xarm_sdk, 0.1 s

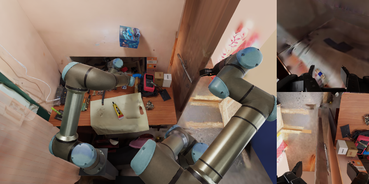R 371 -366 504, 48 -1 -88, -1 100 -2, 87. L 796 341 85, 47 53 -70, 67 -73 -10, 55. Camera -164 17 1155, 55 1 -84, 0 -100 -1
right.set_servo_cartesian([370.6, -366.0, 504.2, -178.9, 28.6, -178.8])
right.set_gripper_position(848)
left.set_servo_cartesian([796.2, 341.0, 85.0, -171.9, -44.7, 36.9])
left.set_gripper_position(534)

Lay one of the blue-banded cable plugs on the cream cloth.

left.set_servo_cartesian([797.2, 341.1, 85.8, -171.8, -45.1, 37.2])
left.set_gripper_position(522)
